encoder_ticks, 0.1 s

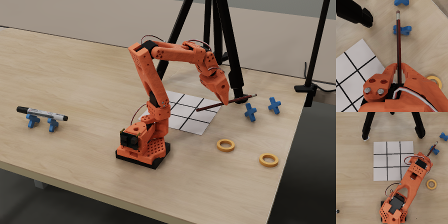R joints 34 -21 39 45 89, 184 -114 73, 37 -24 -90, -60 -80 -4, 6. Camera -677 -368 565, 78 36 -51, 42 -91 0
2433,1813,2494,2560,3064,6

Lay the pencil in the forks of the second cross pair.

2468,2000,2304,2564,3072,0
